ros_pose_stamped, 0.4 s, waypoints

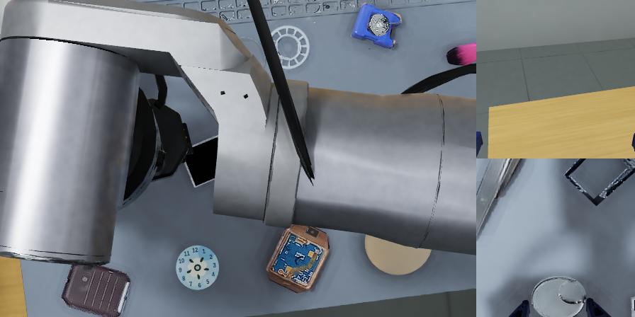R 313 53 18, 1 0 -100, 26 -97 0, 40. L 538 228 214, 95 -12 -29, -12 -99 4, 103. Camera 310 8 703, 1 -8 -100, 1 -100 8
right_pose: {position: {x: 0.3132, y: 0.0535, z: 0.0180}, orientation: {x: 0.991, y: 0.130, z: 0.002, w: 0.001}}
right_gripper: {position: 0.0400}
left_pose: {position: {x: 0.5375, y: 0.2282, z: 0.2137}, orientation: {x: 0.802, y: -0.036, z: 0.594, w: 0.050}}
left_gripper: {position: 0.1034}

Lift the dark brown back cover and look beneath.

right_pose: {position: {x: 0.3116, y: 0.0545, z: 0.0235}, orientation: {x: 0.991, y: 0.130, z: 0.002, w: 0.001}}
right_gripper: {position: 0.0508}
